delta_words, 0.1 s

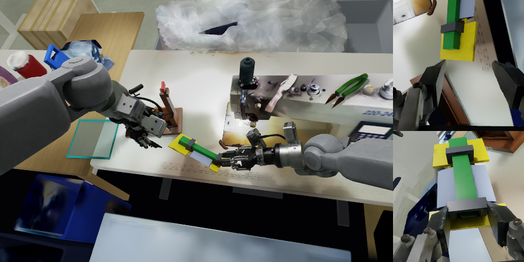R -59 769 288, -95 31 11, 28 61 74, 42. L -203 656 320, 26 96 4, -45 16 -88, 53. Camera 870, -15 88 45, 99 16 0

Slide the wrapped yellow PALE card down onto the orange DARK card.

R left 3 up 15 near 12 tipnear 8 cw 4 tipleft 4 close 42 L right 20 up 11 near 10 tipaway 4 cw 7 tipleft 2 close 1
